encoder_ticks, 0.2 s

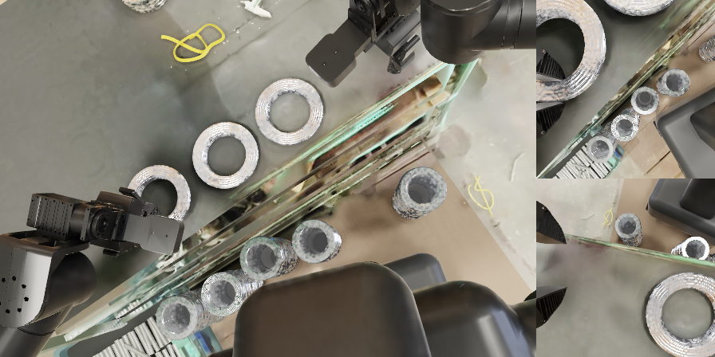R joints -111 -53 104 -120 -12 38 84, 423 -181 94, 0 0 -100, 89 45 0, 44. L joints -16 79 -16 -144 -14 25 -97, 296 279 41, -1 0 -100, -86 51 0, 23. Camera 147 -58 853, 19 14 -97, -30 -94 -19
788,1447,3230,678,1912,2483,3001,44,1864,2946,1861,407,1894,2332,943,23

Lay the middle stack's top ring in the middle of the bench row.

788,1447,3230,678,1912,2483,3001,44,1880,2946,1851,407,1878,2332,961,0
